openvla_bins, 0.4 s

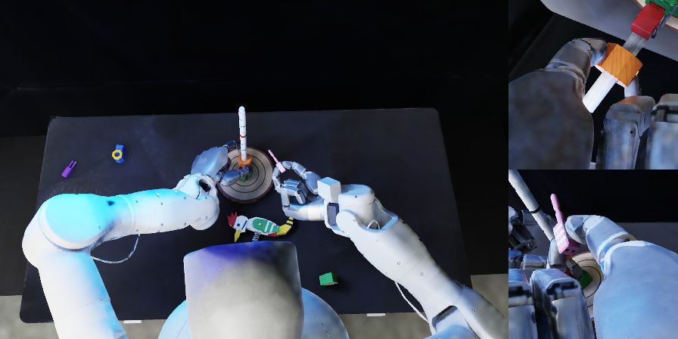R 66 -8 1105, -54 -82 19, 77 -58 -28, 10, tips -42 -85 197, -41 -103 197, -26 -75 100, -5 -78 94, 13 -85 83. L -27 -23 1205, 65 0 76, -41 -84 35, 31, tips -43 77 196, -45 118 198, -25 76 99, -4 79 94, 15 84 84. Camera 1231, -1 -36 -93

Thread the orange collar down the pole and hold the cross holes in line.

130 132 146 149 154 106 0 128 128 128 128 128 128 128 128 128 128 128 128 128 128 128 128 128 128 128 128 128 0 128 128 128 128 128 128 128 128 128 128 128 128 128 128 128
